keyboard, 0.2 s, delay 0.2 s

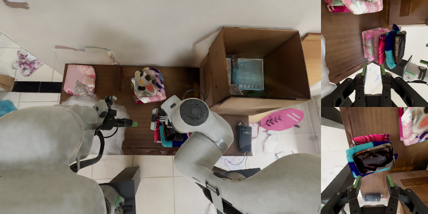R 105 726 78, 2 100 2, 7 -2 100, 66. L -104 807 86, 73 68 -2, 68 -73 -1, 38. Camera 1016, 4 98 21, 100 -4 0

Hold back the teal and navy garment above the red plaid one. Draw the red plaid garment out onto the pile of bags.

R> d1 r1 L> d9 f1 w1 l1
